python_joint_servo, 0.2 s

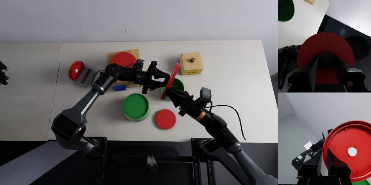R joints 28 48 -27 -43 -39 89, 203 -82 410, 56 79 23, 66 -27 -70, 12. L joints -30 96 -77 -78 56 -23, 269 -69 359, 2 -95 -30, 46 -26 85, 41. Camera -1 1 1031, 30 5 -95, 1 -100 -5
right.servo_j([0.492, 0.846, -0.477, -0.749, -0.685, 1.550])
right.gripper.move(0.012)
left.servo_j([-0.521, 1.678, -1.349, -1.362, 0.972, -0.393])
left.gripper.move(0.041)

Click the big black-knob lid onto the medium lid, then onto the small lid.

right.gripper.move(0.024)
left.gripper.move(0.000)
